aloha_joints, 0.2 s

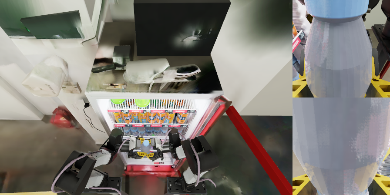R joints 16 95 14 36 -71 -44, 176 -13 523, -5 97 -22, 100 5 1, 55. L joints -23 78 12 33 61 29, 175 0 557, 3 -96 -26, -100 -4 1, 54. Camera -99 -22 1448, 57 1 -82, 1 -100 -1
[-0.401, 1.366, 0.213, 0.580, 1.071, 0.504, 0.58, 0.284, 1.649, 0.237, 0.627, -1.240, -0.764, 0.58]

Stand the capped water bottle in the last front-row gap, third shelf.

[-0.401, 1.366, 0.213, 0.580, 1.071, 0.504, 0.15, 0.284, 1.649, 0.237, 0.627, -1.240, -0.764, 0.14]
